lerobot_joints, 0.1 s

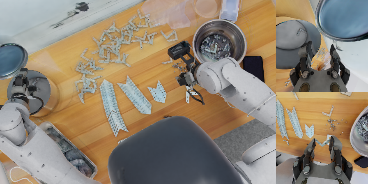R joints -92 -46 80 -124 -43 26 75, 327 -242 99, 31 20 -93, 10 -98 -18, 46. L joints 66 -100 -109 -95 54 42 -63, 546 246 159, 68 -25 -69, 63 -28 73, 56. Camera 172 14 1285, 14 -7 -99, -44 -90 0
{"right_j1.pos": -92.4, "right_j2.pos": -45.7, "right_j3.pos": 80.3, "right_j4.pos": -124.0, "right_j5.pos": -43.3, "right_j6.pos": 25.5, "right_j7.pos": 75.1, "right_grip.pos": 38, "left_j1.pos": 65.9, "left_j2.pos": -100.1, "left_j3.pos": -109.4, "left_j4.pos": -95.2, "left_j5.pos": 53.6, "left_j6.pos": 41.7, "left_j7.pos": -62.8, "left_grip.pos": 46}

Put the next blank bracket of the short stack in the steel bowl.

{"right_j1.pos": -92.4, "right_j2.pos": -39.4, "right_j3.pos": 84.6, "right_j4.pos": -122.8, "right_j5.pos": -34.8, "right_j6.pos": 24.7, "right_j7.pos": 73.6, "right_grip.pos": 30, "left_j1.pos": 65.9, "left_j2.pos": -100.1, "left_j3.pos": -109.4, "left_j4.pos": -95.2, "left_j5.pos": 53.6, "left_j6.pos": 41.7, "left_j7.pos": -62.8, "left_grip.pos": 46}
